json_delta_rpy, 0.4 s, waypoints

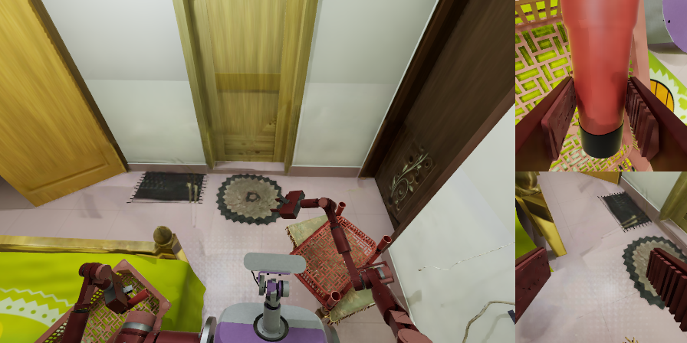R 725 -24 312, 31 76 -57, 93 -36 2, 68. L 203 622 220, -11 -23 -97, -75 -62 23, 34. Camera -83 31 1427, 69 4 -72, 7 -100 1

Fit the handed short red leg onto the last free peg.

{"right": {"position": {"x": -128.1, "y": 145.1, "z": 65.6}, "rotation": {"roll": 5.5, "pitch": -8.8, "yaw": 24.4}}, "left": {"position": {"x": -0.4, "y": 0.1, "z": -3.7}, "rotation": {"roll": -0.1, "pitch": 0.2, "yaw": 0.2}, "grip": 0.00}}
